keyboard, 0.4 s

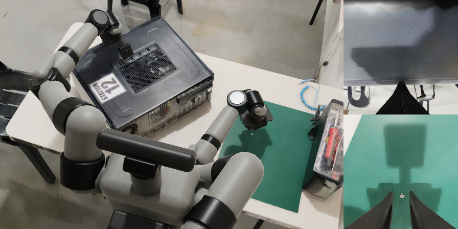R 296 1212 672, 1 100 0, 96 -1 26, 20. L -224 1057 961, -25 90 35, -82 0 -57, 0. Camera 1242, 0 86 51, 100 0 0

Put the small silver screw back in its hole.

R> d1 f10 s7
